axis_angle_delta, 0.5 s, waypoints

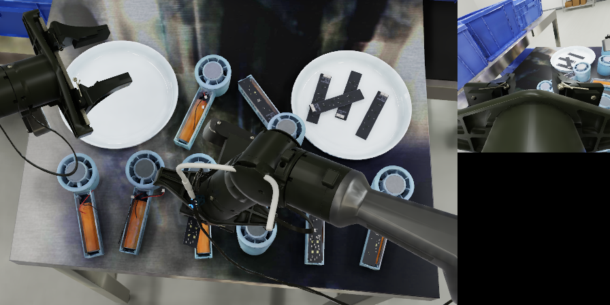R 173 48 108, 2 37 -93, 28 89 36, 19. L 343 160 229, 50 -82 -29, -86 -42 -29, 54. Camera -20 13 859, 35 -1 -94, 0 -100 1

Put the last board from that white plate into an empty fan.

right position: -0.1 0.4 -2.4; rotation: -0.58 -0.67 0.46 35.9; gripper: 1.6
left position: 0.5 0.6 0.1; rotation: 0.57 -0.52 0.64 1.5; gripper: 5.4
